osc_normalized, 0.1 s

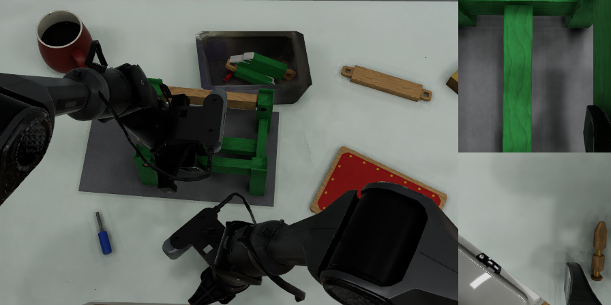R 183 28 17, 8 7 -99, 67 -74 0, 27. L 339 77 91, -4 -42 -90, -100 8 1, 14. Camera -23 23 955, 40 1 -92, 2 -100 0

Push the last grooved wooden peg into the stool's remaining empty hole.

[-0.003, -0.001, -0.001, 0.005, 0.002, -0.003, 1.00, 0.000, 0.000, 0.000, 0.000, 0.000, 0.000, 1.00]
